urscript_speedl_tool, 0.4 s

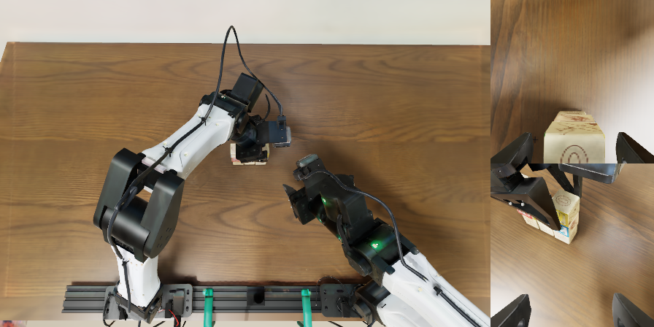R 124 652 187, -38 65 66, 87 0 50, 54. L 51 712 291, 46 89 1, 3 -1 -100, 53. Camera 790, 1 94 34, 100 -1 0

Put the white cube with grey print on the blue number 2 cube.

speedl(in_tool([0.000, 0.000, 0.000, 0.00, 0.00, 0.00]), a=5) # right
rq_move(102) # right
speedl(in_tool([0.062, -0.010, -0.117, 0.13, 0.07, 0.00]), a=5) # left
rq_move(102) # left
